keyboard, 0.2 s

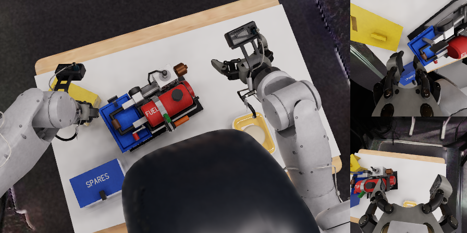R 145 1015 371, -38 60 70, 89 4 45, 121. L -223 1125 235, 20 96 17, 98 -20 -3, 23. Camera 1270, 0 98 20, 100 0 0

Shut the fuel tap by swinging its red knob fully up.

L> d13 r1 s9 k1 q4 l2 x1
